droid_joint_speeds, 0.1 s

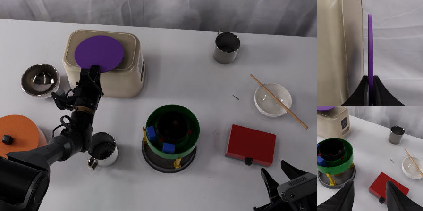R joints 15 36 -53 1 53 -4, 187 -212 335, 79 33 -52, 42 -91 7, 36. L joints -17 107 -46 -15 -51 -83, 488 219 180, 99 -5 -12, 12 -1 99, 4. Camera 5 6 981, 43 3 -90, 7 -100 0

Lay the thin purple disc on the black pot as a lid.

[0.00, 0.00, 0.00, 0.00, 0.00, 0.00, 0.63, 0.00, 0.01, 0.00, 0.00, -0.01, 0.00, 1.00]
